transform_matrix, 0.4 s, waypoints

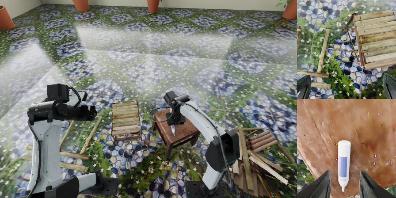R 318 -129 295, 7 0 -100, 12 -99 1, 40. L 276 332 464, 50 0 -87, 1 -100 1, 98. Camera -50 -5 1002, 62 4 -79, 3 -100 -2
right matrix: 0.990 0.118 0.072 0.318 0.119 -0.993 -0.004 -0.129 0.071 0.012 -0.997 0.295; gripper: 0.040
left matrix: 0.865 0.008 0.502 0.276 0.010 -1.000 -0.001 0.332 0.502 0.005 -0.865 0.464; gripper: 0.098

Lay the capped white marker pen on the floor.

right matrix: 0.995 0.075 0.066 0.316 0.075 -0.997 -0.002 -0.129 0.066 0.007 -0.998 0.259
left matrix: 0.865 0.008 0.502 0.276 0.010 -1.000 -0.001 0.332 0.502 0.006 -0.865 0.464
